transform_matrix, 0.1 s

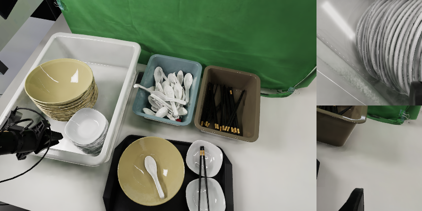R 185 -314 171, 97 -7 -25, 1 -95 31, 100. L 265 356 183, 47 -31 -82, 64 -53 56, 18. Camera 143 -7 774, 46 13 -88, 25 -97 -1
right matrix: 0.257 0.006 0.966 0.185 0.301 -0.951 -0.074 -0.314 0.918 0.310 -0.246 0.171; gripper: 0.100
left matrix: 0.612 0.636 0.470 0.265 0.789 -0.528 -0.315 0.356 0.048 0.564 -0.825 0.183; gripper: 0.018

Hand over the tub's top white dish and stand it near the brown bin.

left matrix: 0.611 0.647 0.456 0.275 0.791 -0.480 -0.379 0.352 -0.026 0.593 -0.805 0.178; gripper: 0.017
